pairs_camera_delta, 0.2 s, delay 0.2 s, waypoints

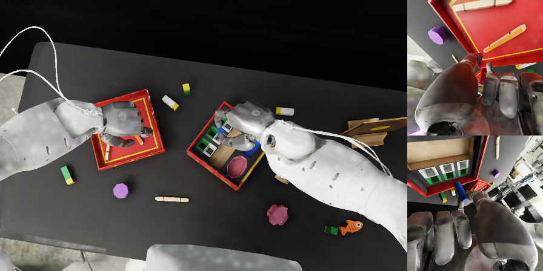R 41 -11 904, -49 23 84, 14 97 -19, 13, tips -45 -84 192, -43 -104 193, -26 -77 96, -8 -80 90, 10 -87 79. L -179 8 971, 8 29 95, 83 -55 10, 20, tips -45 81 192, -44 109 192, -25 79 99, -6 81 93, 14 87 84. Camera 1030, 0 -19 -98

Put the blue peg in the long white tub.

R: position x=+1 y=-6 z=-26 rotation rx=-0.1 ry=-0.3 rz=+0.4 grip=-13 thumb thumb_x=+0 thumb_y=+0 thumb_z=+0 index index_x=+0 index_y=+0 index_z=+0 ring ring_x=+0 ring_y=+0 ring_z=+0 | L: position x=+0 y=+0 z=+0 grip=+2 thumb thumb_x=+0 thumb_y=+1 thumb_z=+0 index index_x=+0 index_y=-1 index_z=+0
